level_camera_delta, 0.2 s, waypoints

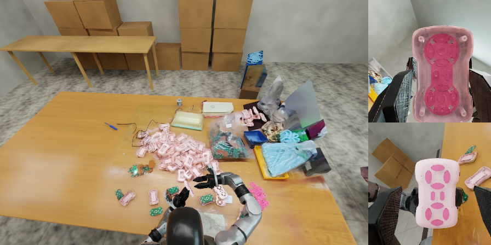R 32 820 348, -99 5 -12, -6 67 74, 65. L -12 845 326, 58 -58 56, 5 -67 -74, 48. Camera 1036, -2 72 69, 100 3 0

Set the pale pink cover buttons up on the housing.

R500500500500500500501 L501499498500501499457
